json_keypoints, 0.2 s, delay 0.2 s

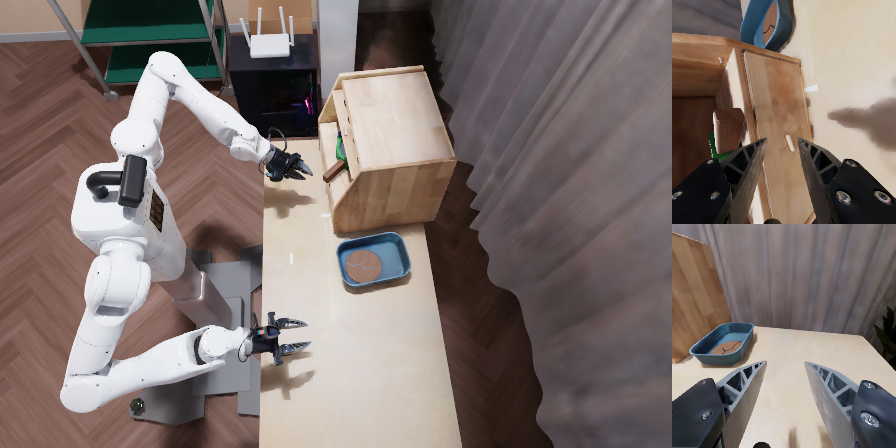R 416 -293 187, 93 15 -35, 16 -99 -1, 45. L 452 275 158, 74 -13 -66, -65 12 -75, 35. Camera 472 -586 1431, 5 46 -89, 100 -9 1
{"right": {"points": [305.3, -311.3, 228.8, 411.3, -261.0, 187.5, 421.6, -325.2, 187.0]}, "left": {"points": [363.5, 291.5, 237.6, 434.4, 278.7, 137.7, 470.0, 272.0, 178.9]}}

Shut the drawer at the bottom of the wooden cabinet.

{"right": {"points": [305.3, -311.2, 228.8, 411.1, -260.5, 187.4, 421.6, -325.8, 187.0]}, "left": {"points": [361.5, 289.9, 236.7, 430.9, 276.5, 135.8, 467.6, 269.4, 177.6]}}
